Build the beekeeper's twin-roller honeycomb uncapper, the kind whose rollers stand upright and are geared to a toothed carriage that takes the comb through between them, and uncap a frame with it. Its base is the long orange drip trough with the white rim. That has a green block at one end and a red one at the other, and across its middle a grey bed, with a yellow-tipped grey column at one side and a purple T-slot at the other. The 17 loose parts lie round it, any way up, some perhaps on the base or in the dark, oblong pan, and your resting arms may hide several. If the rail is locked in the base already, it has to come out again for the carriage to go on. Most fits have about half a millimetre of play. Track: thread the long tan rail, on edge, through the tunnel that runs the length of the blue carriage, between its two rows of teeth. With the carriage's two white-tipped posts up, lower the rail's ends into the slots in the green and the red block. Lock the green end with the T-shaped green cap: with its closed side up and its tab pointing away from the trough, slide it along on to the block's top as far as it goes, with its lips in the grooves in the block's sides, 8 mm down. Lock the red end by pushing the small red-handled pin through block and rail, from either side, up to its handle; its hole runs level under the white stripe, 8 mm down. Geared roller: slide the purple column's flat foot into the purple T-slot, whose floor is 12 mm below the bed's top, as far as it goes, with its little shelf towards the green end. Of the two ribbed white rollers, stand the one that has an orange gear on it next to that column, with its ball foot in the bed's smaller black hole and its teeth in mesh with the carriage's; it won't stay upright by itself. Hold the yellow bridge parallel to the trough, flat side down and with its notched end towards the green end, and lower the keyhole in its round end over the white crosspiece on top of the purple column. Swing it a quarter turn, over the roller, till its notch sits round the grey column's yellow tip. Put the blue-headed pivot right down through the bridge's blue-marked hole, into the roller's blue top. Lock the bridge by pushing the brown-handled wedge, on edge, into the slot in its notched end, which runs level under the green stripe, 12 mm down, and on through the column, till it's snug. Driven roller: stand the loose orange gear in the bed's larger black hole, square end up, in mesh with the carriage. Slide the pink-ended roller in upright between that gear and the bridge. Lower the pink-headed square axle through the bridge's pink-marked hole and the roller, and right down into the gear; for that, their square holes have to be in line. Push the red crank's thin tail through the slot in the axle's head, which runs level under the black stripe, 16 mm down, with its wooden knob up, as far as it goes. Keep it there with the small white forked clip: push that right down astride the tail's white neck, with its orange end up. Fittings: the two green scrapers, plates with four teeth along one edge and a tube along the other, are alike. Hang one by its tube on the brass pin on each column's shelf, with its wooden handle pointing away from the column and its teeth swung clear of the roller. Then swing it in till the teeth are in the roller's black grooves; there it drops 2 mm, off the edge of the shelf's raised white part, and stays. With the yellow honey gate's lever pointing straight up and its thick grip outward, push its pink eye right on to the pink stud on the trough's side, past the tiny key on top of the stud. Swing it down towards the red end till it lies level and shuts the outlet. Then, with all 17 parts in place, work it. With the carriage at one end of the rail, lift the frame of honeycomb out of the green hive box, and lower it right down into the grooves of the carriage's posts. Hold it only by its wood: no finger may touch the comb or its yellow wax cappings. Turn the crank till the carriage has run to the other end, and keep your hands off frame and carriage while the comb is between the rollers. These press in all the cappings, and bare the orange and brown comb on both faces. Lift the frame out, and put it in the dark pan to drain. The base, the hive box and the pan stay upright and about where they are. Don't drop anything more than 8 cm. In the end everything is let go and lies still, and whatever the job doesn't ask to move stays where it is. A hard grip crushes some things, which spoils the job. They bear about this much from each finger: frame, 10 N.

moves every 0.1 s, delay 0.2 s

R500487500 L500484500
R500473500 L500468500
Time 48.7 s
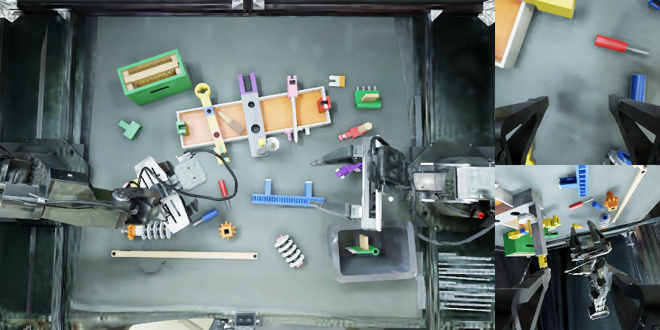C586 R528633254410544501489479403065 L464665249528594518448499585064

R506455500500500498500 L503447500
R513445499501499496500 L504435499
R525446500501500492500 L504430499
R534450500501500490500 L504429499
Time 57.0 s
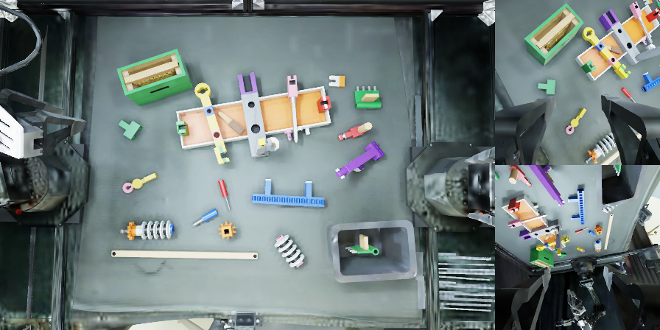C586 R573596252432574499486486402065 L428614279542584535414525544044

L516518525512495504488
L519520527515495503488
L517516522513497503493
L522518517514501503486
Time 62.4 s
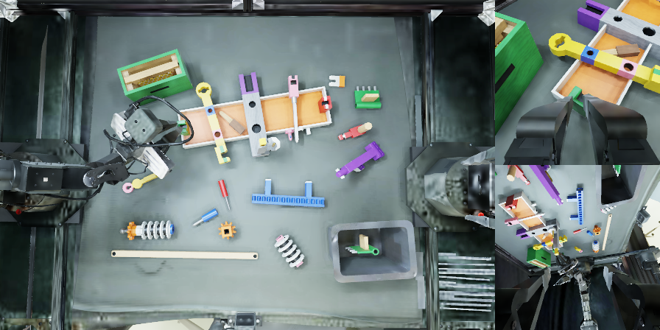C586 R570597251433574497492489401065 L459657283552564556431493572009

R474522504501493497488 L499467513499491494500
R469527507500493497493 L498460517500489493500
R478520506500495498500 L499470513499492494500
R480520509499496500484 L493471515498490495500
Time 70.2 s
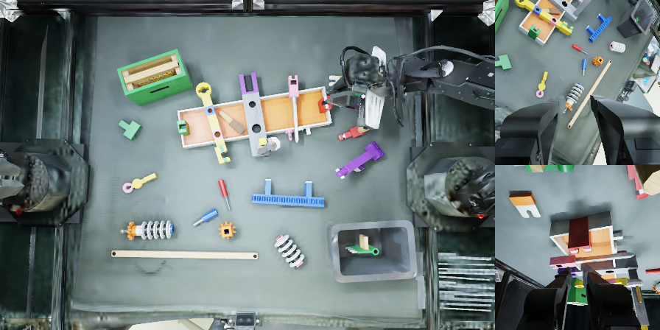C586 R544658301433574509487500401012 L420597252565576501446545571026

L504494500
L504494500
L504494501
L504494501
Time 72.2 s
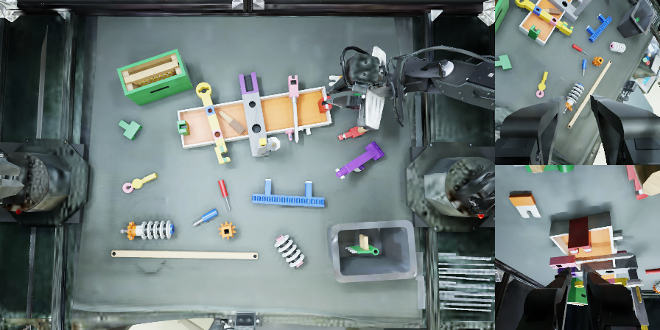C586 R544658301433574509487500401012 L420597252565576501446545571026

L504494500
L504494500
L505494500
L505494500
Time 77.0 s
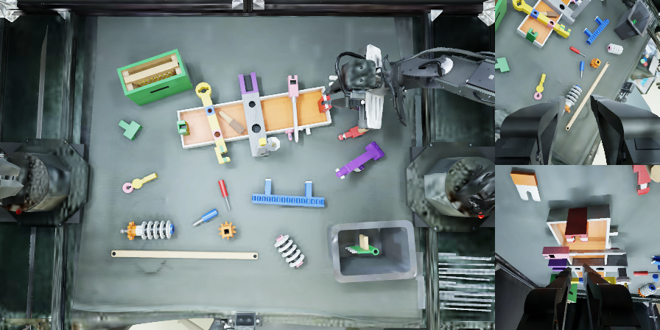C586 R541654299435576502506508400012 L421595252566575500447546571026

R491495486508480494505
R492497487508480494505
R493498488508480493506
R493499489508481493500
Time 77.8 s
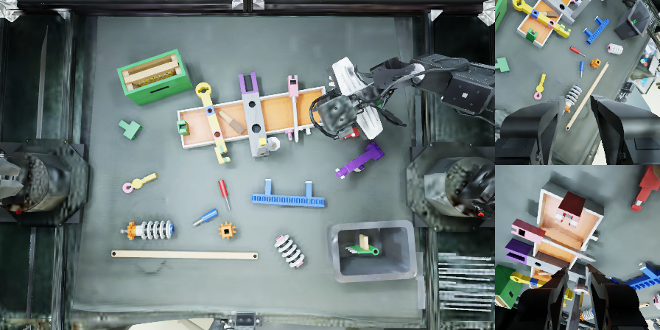C586 R536653291454588490554518418021 L421595252566575500447546571026

R495500495509481492505
R496499496510482492505
R496498498510482492506
R495498499510482492500
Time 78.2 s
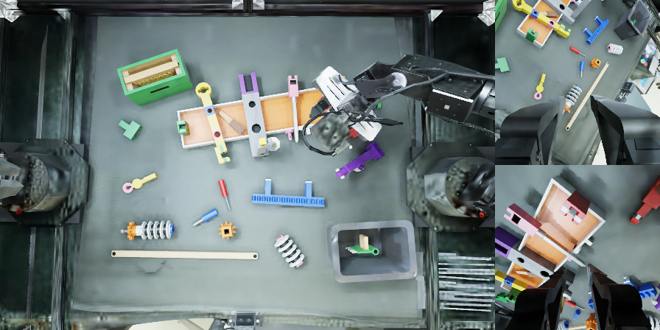C586 R535654289466594490573519434026 L421595252566575500447546571026

R495498500511482492505
R494498501511482493500
R493496502512482493500
R492496504512483493500
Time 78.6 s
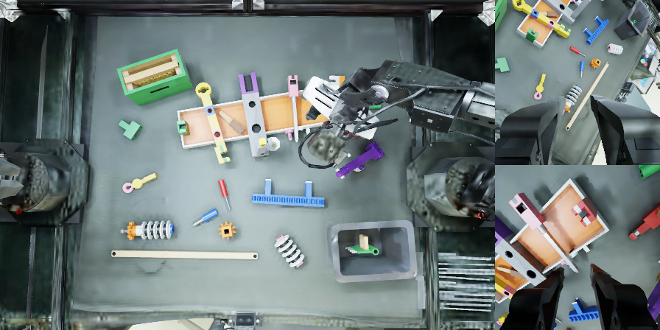C586 R534654289479598496587517453032 L421595252566575500447546571026

R491495504512482492500
R490495505513483492500
R489494506513482493500
R487494507513483493500
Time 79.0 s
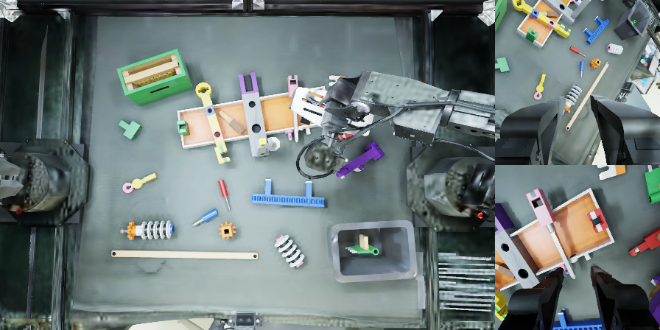C586 R531654290490599507596512474032 L421595252566575500447546571026

R486494508514483493500
R485495507514483493500
R486498507511486496500
R489501505507490498500
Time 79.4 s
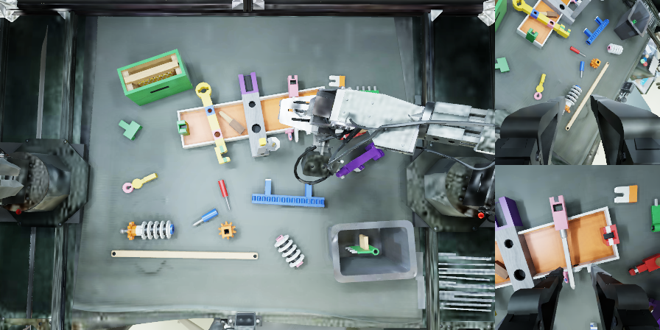C586 R527653292497598522600504494032 L421595252566575500447546571026

R491502504505493499500
R491502504504495500500
R492499501503496500500
R493500501502497501500
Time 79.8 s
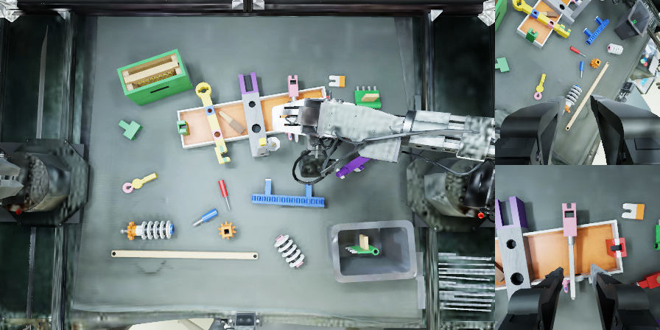C586 R525655294500596528600500502032 L421595252566575500447546571026

R494502500501498502500
R494503501
R496501500
hold
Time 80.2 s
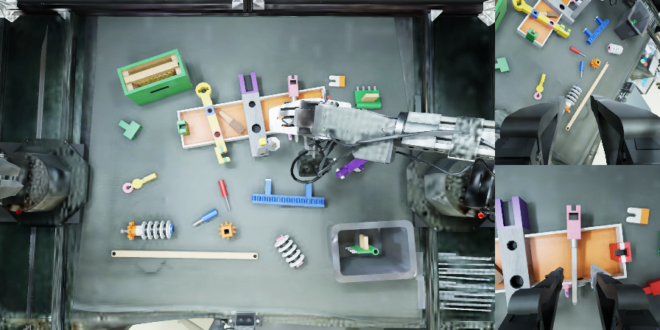C586 R524657295499596530600500504032 L421595252566575500447546571026

R499498500
R499498499
R500498499
R500498499
R500498499
R500498499
R500498499
R500498499
R500498500
R499497500
R499497500
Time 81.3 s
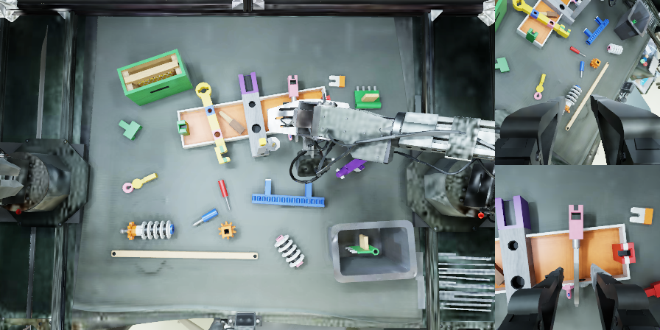C586 R523657295498595530600501505032 L421595252566575500447546571026

R499497500
R499497500
R499497500
R499497500
R499497500
R500498500
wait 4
R500503500
R500506501
R500506502
R501508502
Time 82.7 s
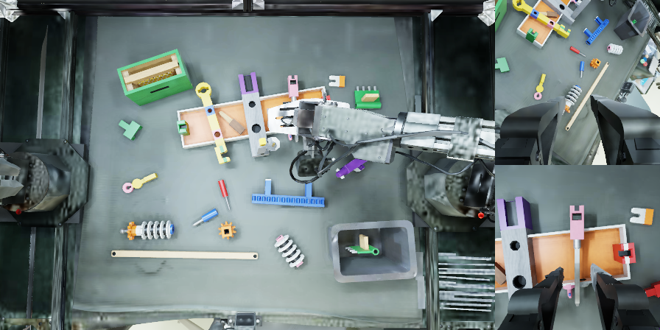C586 R523657295497595530600502505032 L421595252566575500447546571026

R501511503
R502511503
R502512503
R503513504499501498500
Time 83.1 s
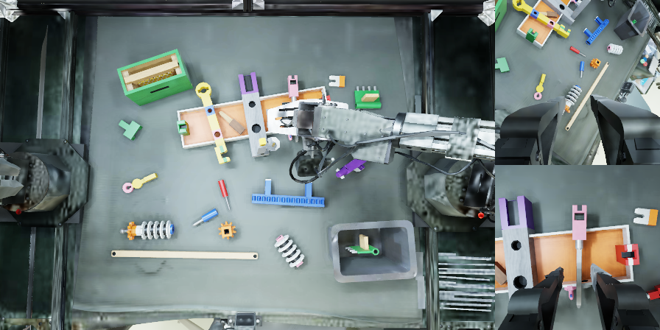C586 R522658295496595530600502506032 L421595252566575500447546571026

R503511503
R503512504
R502513503
R502512504
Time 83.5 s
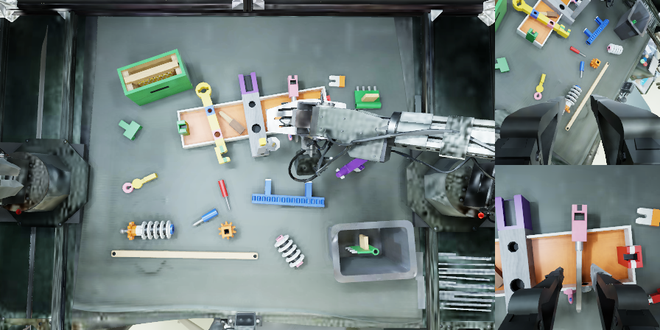C586 R523660295496595530600502506032 L421595252566575500447546571026

R503511504
R503512504
R503512504
R503512504
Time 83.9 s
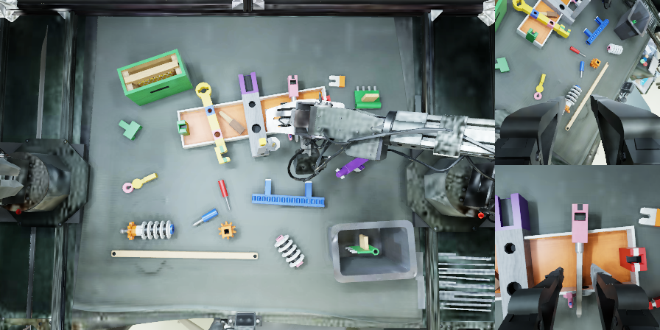C586 R522663296496595530600502506032 L421595252566575500447546571026

R503513504
R503512504
R503511503
R503509503
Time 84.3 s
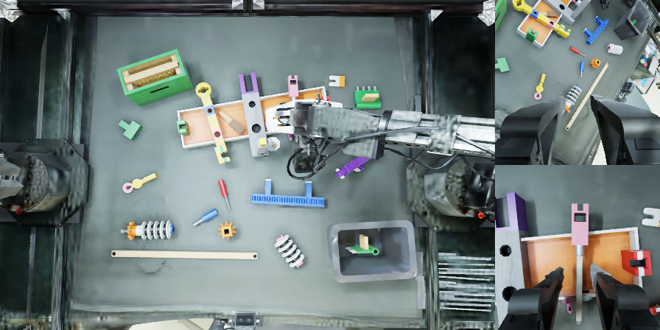C586 R522665297496595530600502506032 L421595252566575500447546571026

R503509503
R503509503
R503508502
R504507502
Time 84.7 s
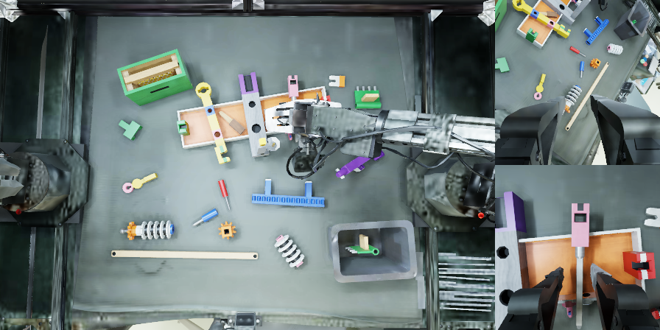C586 R522666297496595530600502506032 L421595252566575500447546571026

R503506502
R503505502
R503505502
R503505502
R503505502
R504505502
R503504501
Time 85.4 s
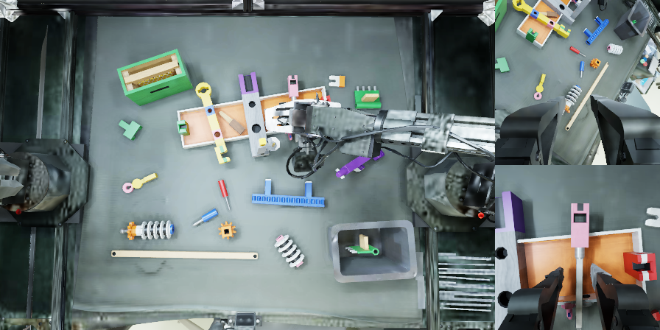C586 R522667297497595530600502506032 L421595252566575500447546571026

R501503501
R501503501
R501502500
hold
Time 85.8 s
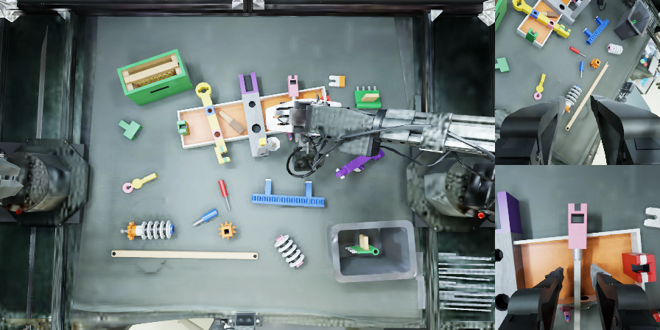C586 R523668298498596529600501506032 L421595252566575500447546571026

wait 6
R500500500500500500468
R500500500500500500468
R500500500500500500482
R500500500500500500493
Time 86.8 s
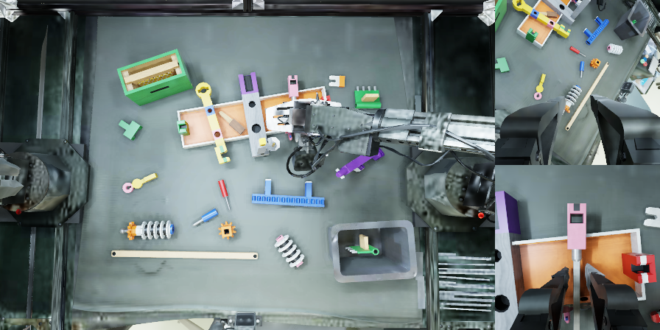C586 R523668298498596529600501505008 L421595252566575500447546571026

R500500500500500500493
R500500500500500500493
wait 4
R500485500
R499470500
R499453497500504501493
R497443494499508503493
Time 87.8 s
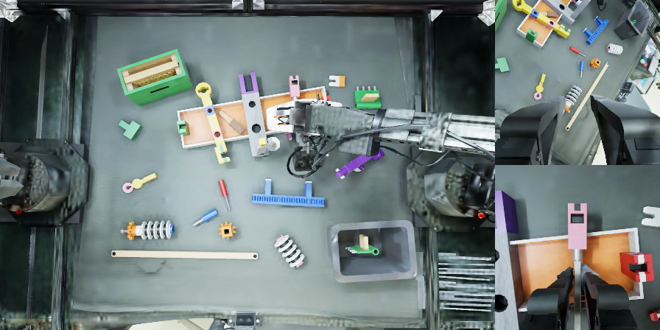C586 R524666297500596529600498505008 L421595252566575500447546571026

R498453488498513504493
R499465484497517504493
R499477479497518504493
R499483479498519503493
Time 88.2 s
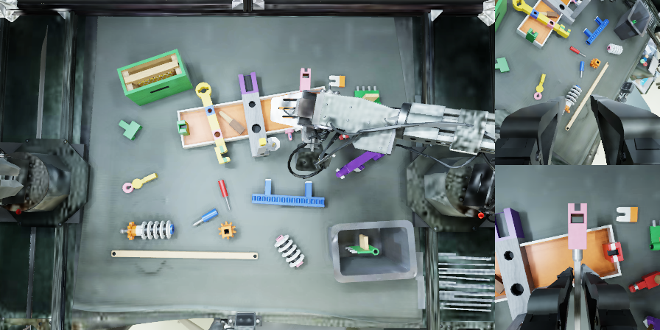C586 R527653295504597526599499488008 L421595252566575500447546571026

R498486479498519503493
R498488479498518503493
R498491479498518503493
R498492479499518503493
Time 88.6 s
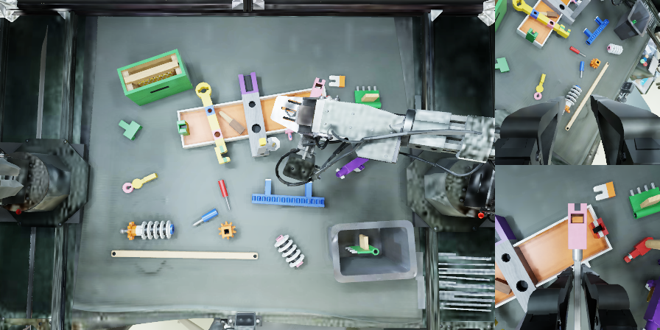C586 R530650289510597521593499463008 L421595252566575500447546571026

R498494479499519502493
R498495479499519502493
R497498479499518501493
R498501480500518500493
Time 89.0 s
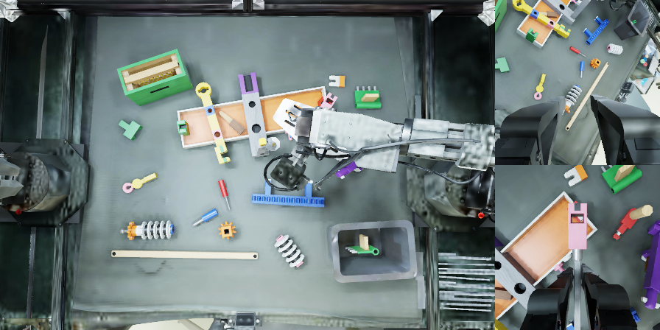C586 R532650283514598517580499440008 L421595252566575500447546571026

R498505480500519500493
R499506479500519499493
R499510479501518499493
R500512479501518498493
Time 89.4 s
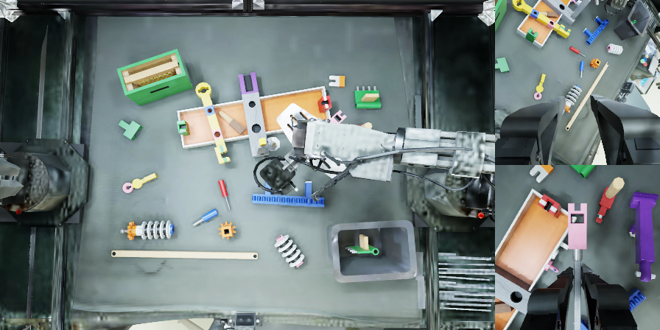C586 R535653277519597513561498421008 L421595252566575500447546571026

R500519479502518498493
R501524480502517498493
R500518485501510499493
R500518490500505499493
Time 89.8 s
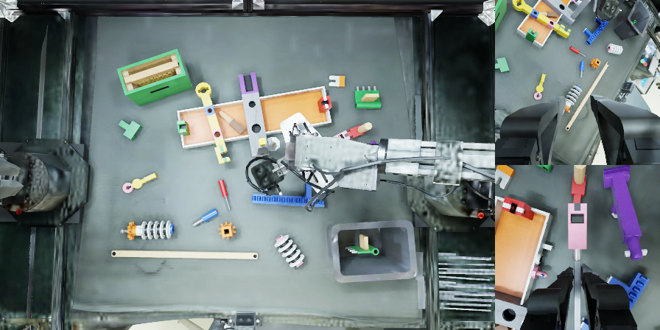C586 R536659271525596510539499408008 L421595252566575500447546571026

R499518493
R499518494500502500493
R499515493
R499509494
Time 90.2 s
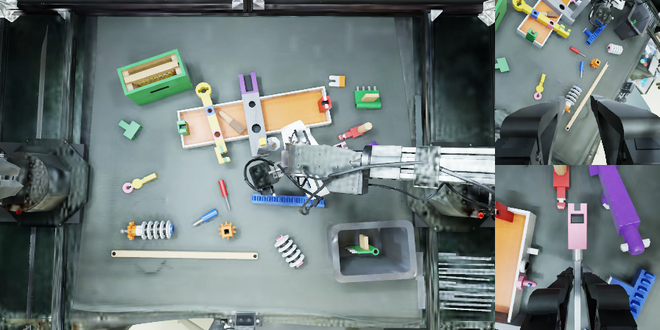C586 R537665269527596508533499406008 L421595252566575500447546571026

R499508495
R499507496
R499508496
R499508496
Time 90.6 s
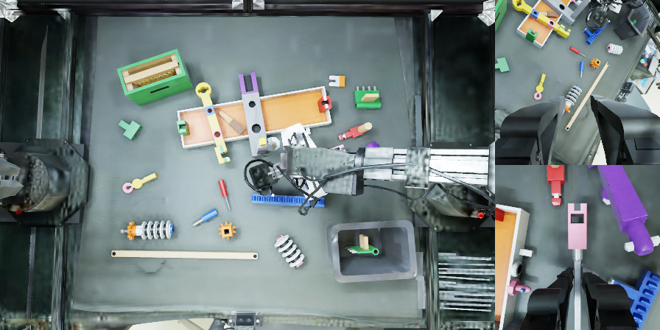C586 R537669269527596508533499405008 L421595252566575500447546571026

R499507496
R499507496
R498504496
R498502496
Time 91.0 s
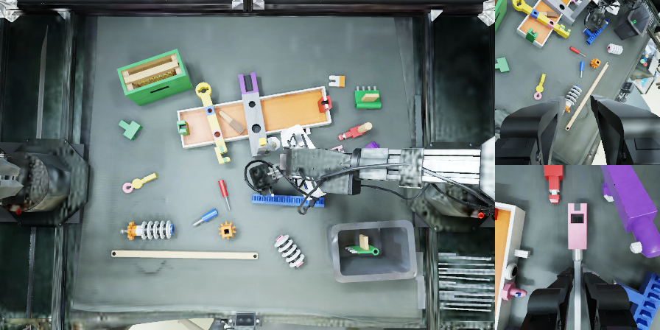C586 R537672269527596508532499405008 L421595252566575500447546571026

R498500496
R499500497
R499500497
R499500497
R498499497
R498499497
R499499497
R498499497
R499499498
R499499498
R499499498
R499499498
R499499498
R499499498
R499499498
hold
